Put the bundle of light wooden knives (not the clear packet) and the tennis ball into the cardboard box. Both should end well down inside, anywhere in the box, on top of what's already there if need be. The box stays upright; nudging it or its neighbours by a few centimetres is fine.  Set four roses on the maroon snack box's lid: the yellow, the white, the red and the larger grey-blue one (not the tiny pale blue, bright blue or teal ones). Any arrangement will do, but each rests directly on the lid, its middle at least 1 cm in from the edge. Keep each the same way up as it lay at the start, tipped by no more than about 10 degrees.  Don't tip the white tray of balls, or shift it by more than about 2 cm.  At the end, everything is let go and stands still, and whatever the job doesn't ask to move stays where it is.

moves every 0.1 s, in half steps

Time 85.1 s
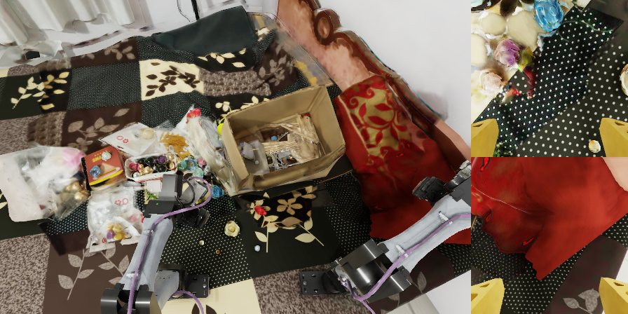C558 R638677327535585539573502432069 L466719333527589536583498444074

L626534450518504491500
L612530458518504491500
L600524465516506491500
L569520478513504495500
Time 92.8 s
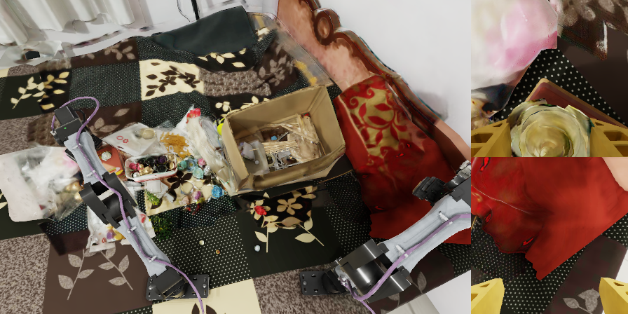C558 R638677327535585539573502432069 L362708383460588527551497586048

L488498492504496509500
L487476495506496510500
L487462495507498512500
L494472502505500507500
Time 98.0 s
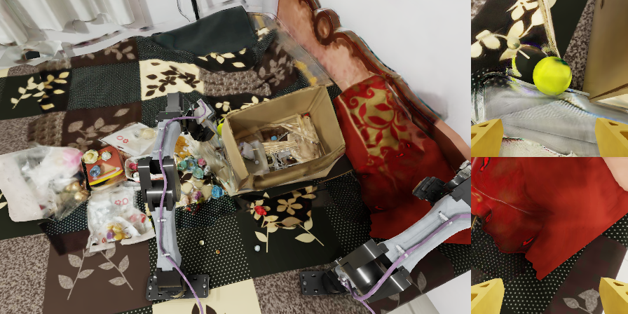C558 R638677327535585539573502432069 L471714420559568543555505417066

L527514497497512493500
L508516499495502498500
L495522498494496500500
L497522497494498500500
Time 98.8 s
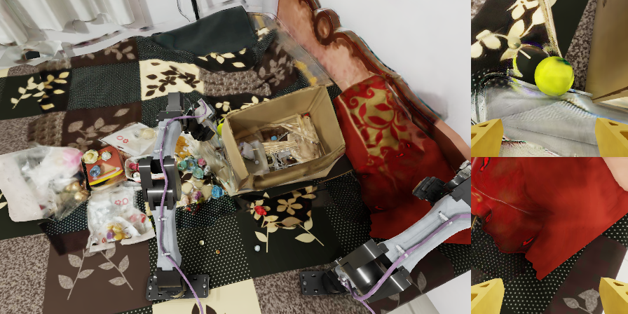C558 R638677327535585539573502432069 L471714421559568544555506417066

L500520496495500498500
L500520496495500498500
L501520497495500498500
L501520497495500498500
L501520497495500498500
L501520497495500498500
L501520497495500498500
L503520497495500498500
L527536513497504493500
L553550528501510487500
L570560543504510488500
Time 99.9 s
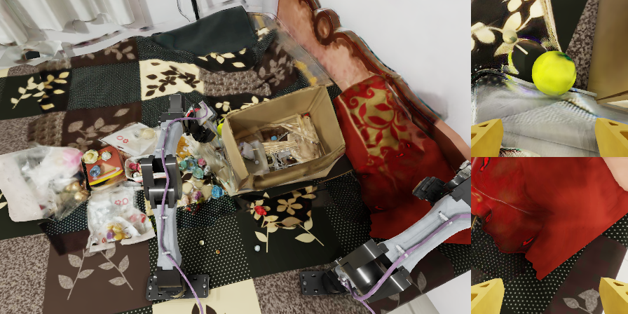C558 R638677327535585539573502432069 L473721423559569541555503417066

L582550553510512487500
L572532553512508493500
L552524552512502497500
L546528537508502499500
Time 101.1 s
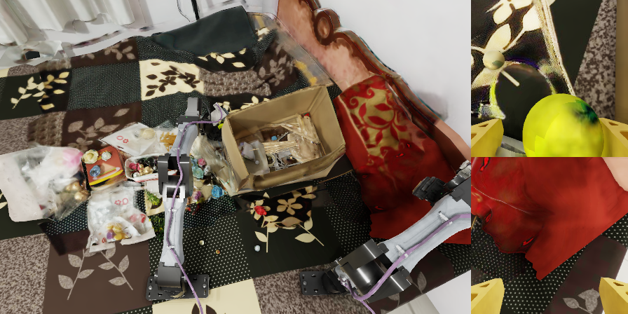C558 R638677327535585539573502432069 L485731432562566542553505415058

L506518489493502503460
L500516496495500504460
L497514497497500503460
L497514497497500503460
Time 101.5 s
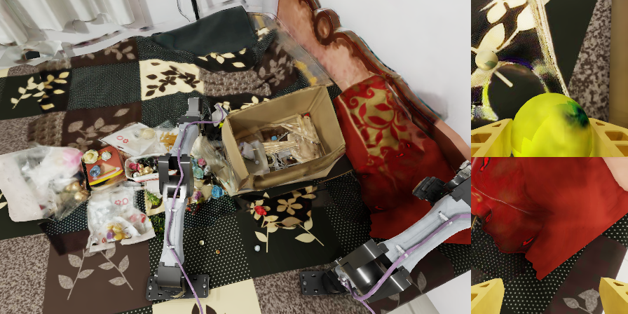C558 R638677327535585539573502432069 L486731431562566541552504415049

L491460495504502500490
L484406492511506495490
L478394483507506497490
L477382475506508498490
L475376482509506496490
L474374489513504495490
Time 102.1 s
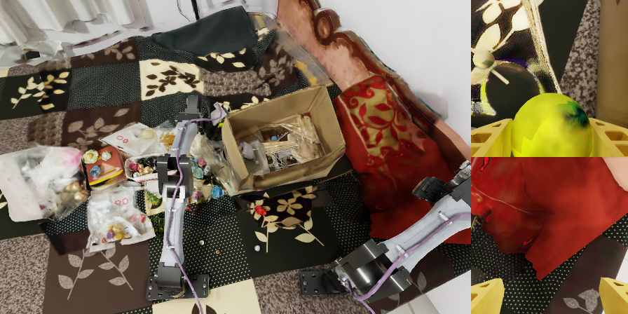C558 R638677327535585539573502432069 L485728429563568538550501414049

L475382497516502496490
L477392503518502497490
L482438503511498500490
L486482502502496504490
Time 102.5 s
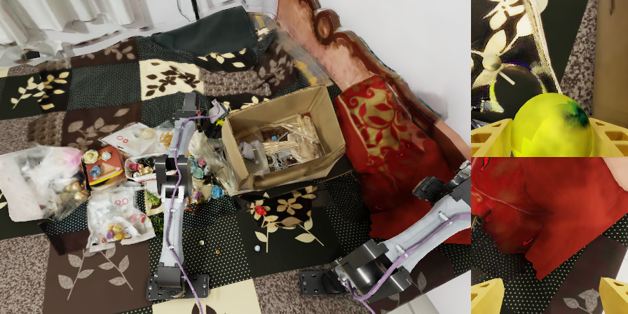C558 R638677327535585539573502432069 L484724429564567538550501414049

L486482502502496504490
L486480502504496505490
L486480502504496505490
L486480502503496503490
L486480502503496503490
L486480502503496503490
L486480502504496505490
L486480502503496503490
L486480502503496503490
L486480502502496504490
L486480502502496504490
L486480502503496503490
L486480502502496504490
L482398514516490487490
L480316525529486471490
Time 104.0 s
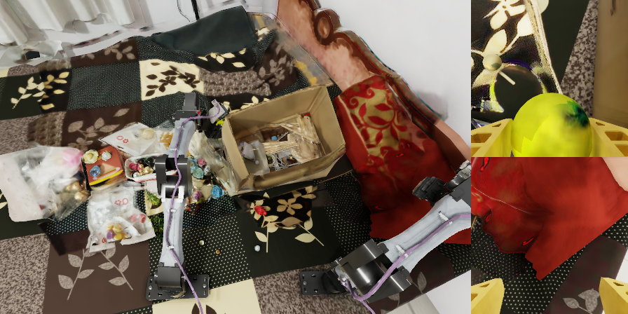C558 R638677327535585539573502432069 L483724429564567539552500415049

L484278528528478454490
L493252529529476440490
L511234521531474433490
L524234512528472432490
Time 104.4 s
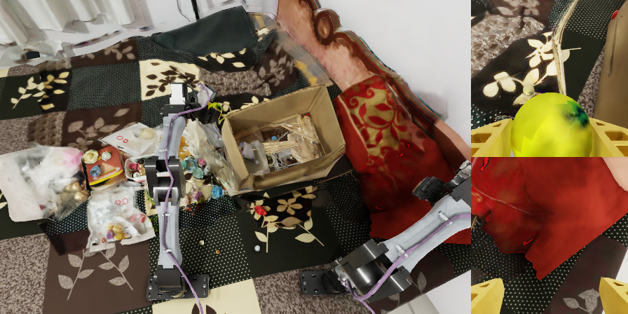C558 R638677327535585539573502432069 L479699434567549555567492426049

L538254493524456447490
L549266478521442461490
L564310441504432483490
L569346415491426499490
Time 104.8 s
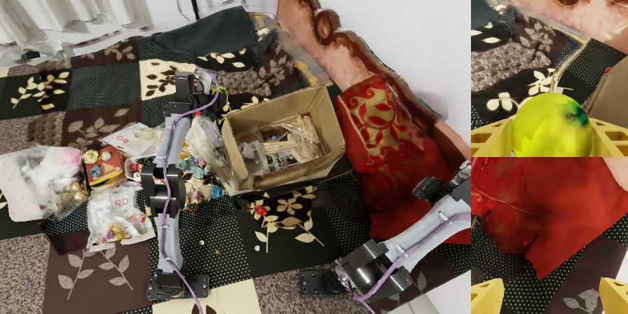C558 R638677327535585539573502432069 L487675428556541572582482446049

L573378394483426507490
L567410384476424510490
L579488394464432513490
L593544405457440511490
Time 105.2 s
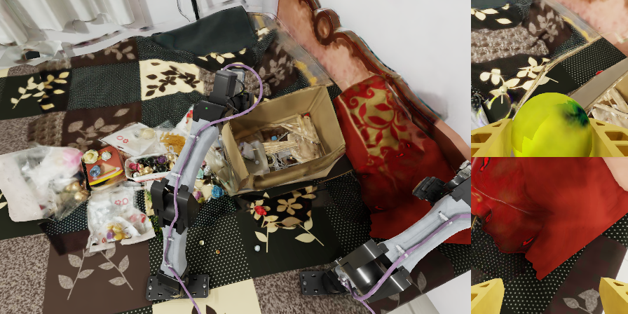C558 R638677327535585539573502432069 L507666411534555577594481473049

L591584406451450507490
L587620412445454503490
L564652413434458501490
L546654412429460497490
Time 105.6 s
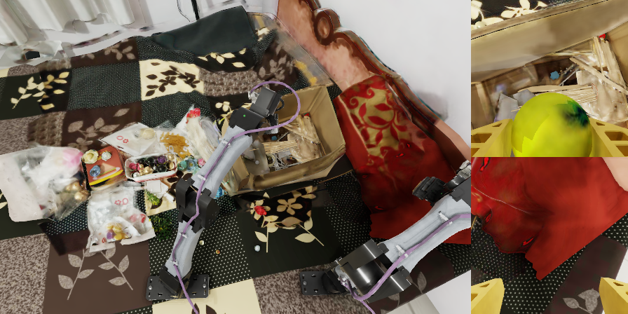C558 R638677327535585539573502432069 L524685396521577561597478495049

L519652421425466492490
L504652427423472486490
L504630446438480487490
L504616464452486489490
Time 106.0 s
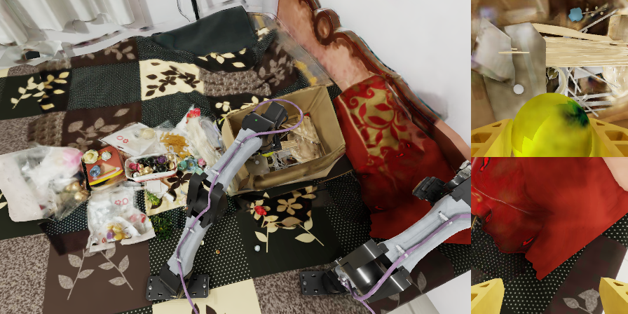C558 R638677327535585539573502432069 L526706386517592534596477515049

L507598491471490493490
L513584512485494491490
L521574524496496491490
L523570529501498491490
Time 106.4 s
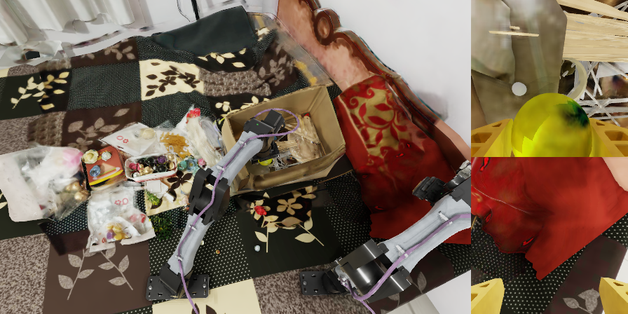C558 R638677327535585539573502432069 L526719385516595526595478521049

L520558528501500493490
L516550524
L508536514500500496490
L502526506497500499490
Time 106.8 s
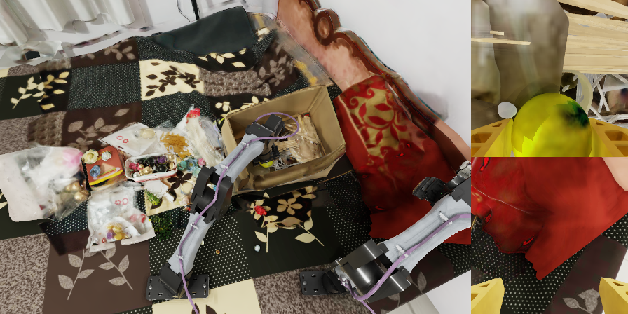C558 R638677327535585539573502432069 L527726387517595526595478521049

L512508502498502496490
L521492498502506495490
L521492498502506495490
L518492501502504495490
L516494502502504495490
L516492502502504495490
L516492502502504495490
L516492502502504495490
L516492502502504495490
L516492502502504495490
L516492502502504495490
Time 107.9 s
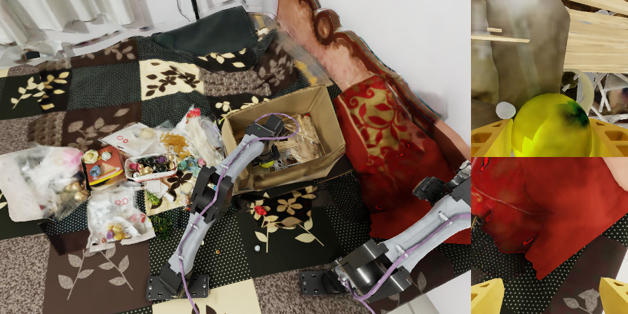C558 R638677327535585539573502432069 L528726387518595525595477521049

L514492503
L512494504
L510496502
L510496502
L507498501
L507498501
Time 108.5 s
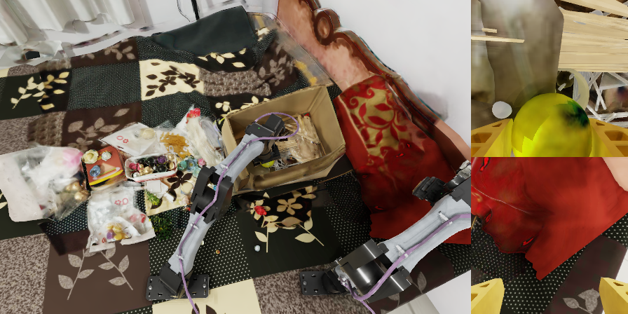C558 R638677327535585539573502432069 L528725387519595525595476521049

L507498501
L507498501
L506498500
L506498500
L506498500
L506498500
L506498500
L506498500
L506498500
L506498500
L506498500
L504498500
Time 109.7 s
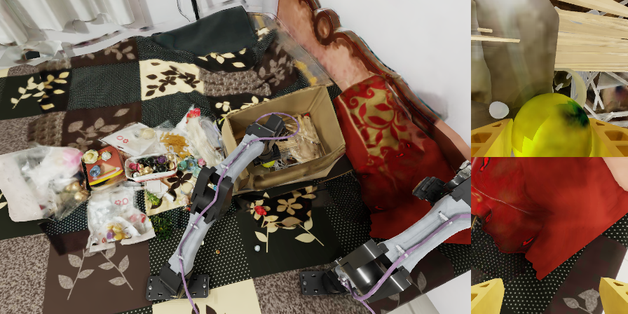C558 R638677327535585539573502432069 L529725387519595526595475520049

hold
hold
hold
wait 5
L500502500500500500519
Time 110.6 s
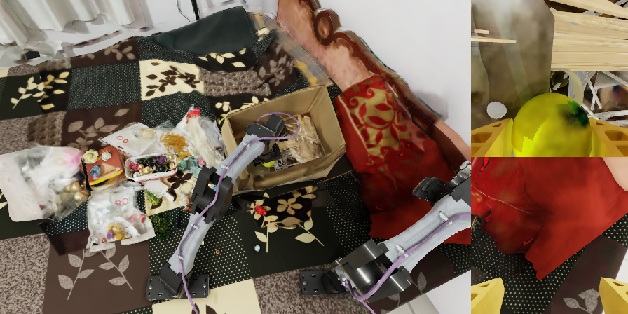C558 R638677327535585539573502432069 L529725387520595526595475519049

L500502500500500500519
L500502500498500501517
hold
L497504497
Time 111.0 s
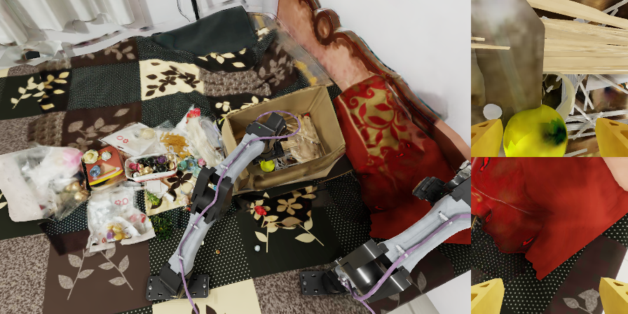C558 R638677327535585539573502432069 L530723389521594528595473518066

L494514492495500504500
L479462481500498504500
L467406473505498507500
L461368458512492514500
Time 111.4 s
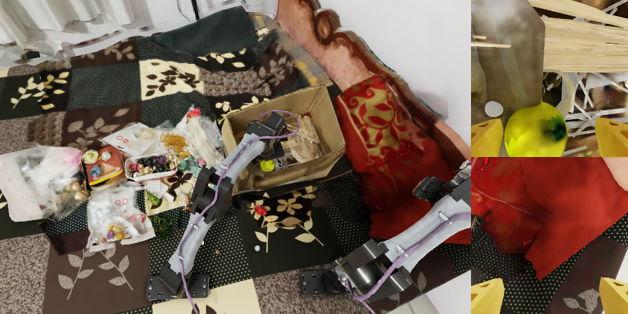C558 R638677327535585539573502432069 L530721388520594527595474519066

L462332449522486521500
L466304443548474532494
L462300440566462544494
L457332412572456555492
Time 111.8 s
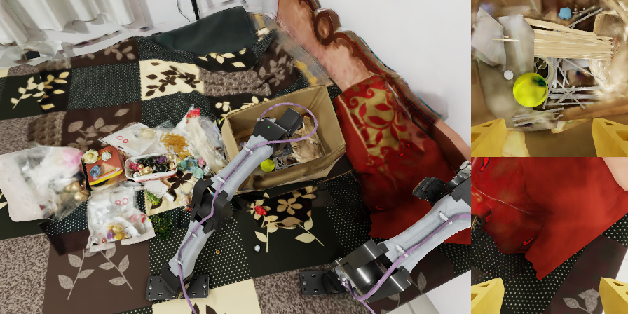C558 R638677327535585539573502432069 L533696379509587548596481518060

L453358396574454558495
L448406374566458551500
L442438364559462543500
L445490371549470523500
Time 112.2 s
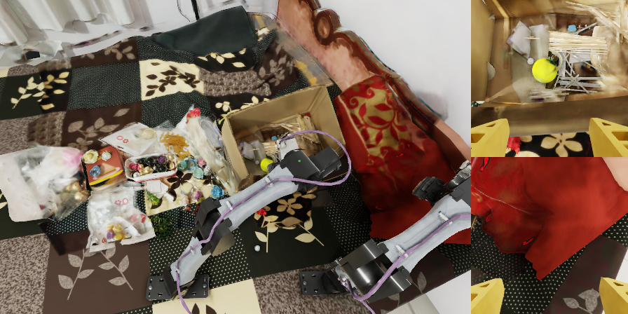C558 R638677327535585539573502432069 L536687356487571569597496523057

L457520386545476503500
L456564408537484491500
L465588430531488481500
L465602456531490481500
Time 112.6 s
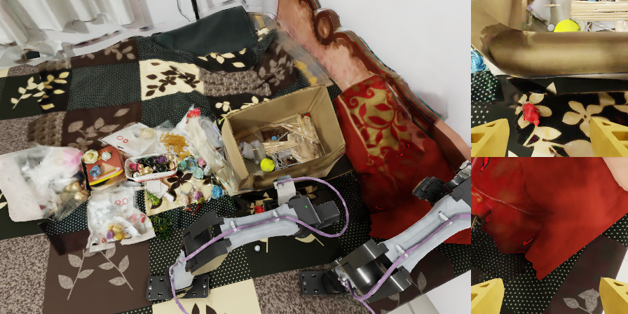C558 R638677327535585539573502432069 L532705336482565574597498525057

L468604474532490483500
L468602491530492494500
L468600500528494506500
L471574508524496510500
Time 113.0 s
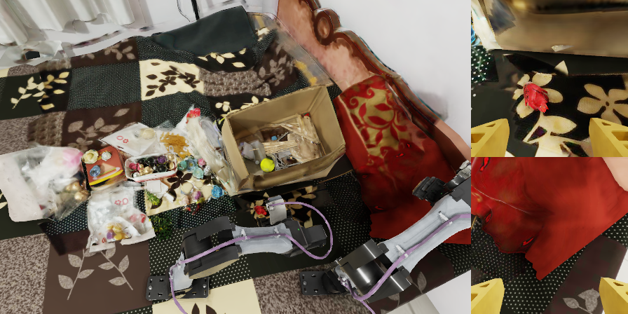C558 R638677327535585539573502432069 L528724332483561578597495525057

L466560506518496517500
L465524504515496515500
L467502505512496514500
L470502501504496509500
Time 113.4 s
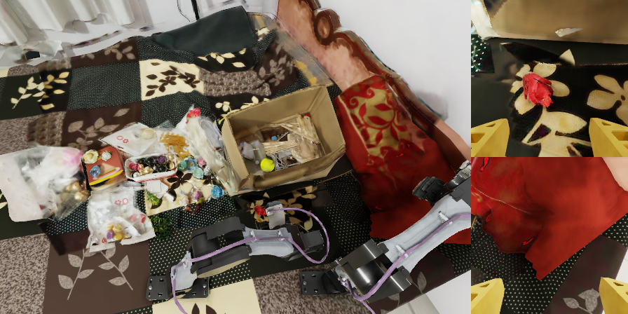C558 R638677327535585539573502432069 L528730331481560578597497526057

L476508499496496506500
L476508499496496506500
L476506499499496507500
L473502503501496508500
